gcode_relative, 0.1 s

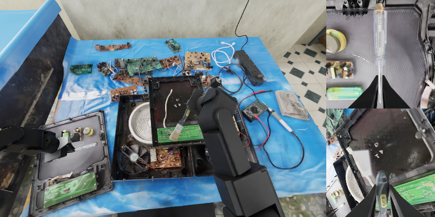R 500 -87 196, 43 26 -87, -37 -82 -43, 20. L 372 411 47, 7 -22 -97, -96 -29 0, 6. Base. Camera 218 26 673, 50 -1 -87, 0 -100 0

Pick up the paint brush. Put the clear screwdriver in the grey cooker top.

T1 G91 G1 X1.2 Y-4.2 Z0.0 A-0.6 B-0.2 C-0.1 S0.0
T2 G91 G1 X-0.2 Y0.8 Z-6.2 A0.0 B0.0 C0.0 S0.0
